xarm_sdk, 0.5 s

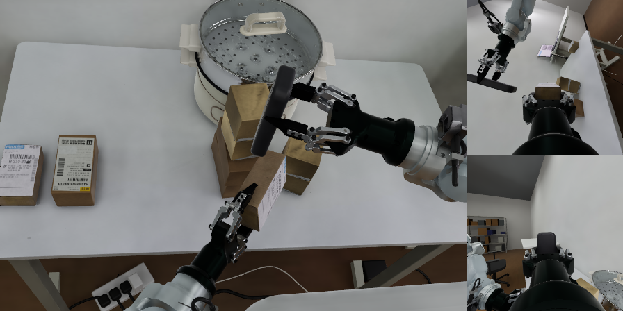R 394 22 441, 35 94 1, 94 -35 0, 62. L 352 14 219, 78 -62 -2, -21 -22 -95, 70. Camera 8 202 915, 52 -19 -83, -11 -98 16
right.set_servo_cartesian([394.1, 22.3, 440.8, 8.4, -89.2, -119.1])
right.set_gripper_position(631)
left.set_servo_cartesian([351.9, 14.0, 218.8, -91.3, -17.7, -128.2])
left.set_gripper_position(711)

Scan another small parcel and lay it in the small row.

right.set_servo_cartesian([380.4, 1.7, 437.4, 0.1, -89.5, -110.6])
right.set_gripper_position(221)
left.set_servo_cartesian([353.2, 15.3, 221.7, -91.6, -66.6, -127.0])
left.set_gripper_position(298)
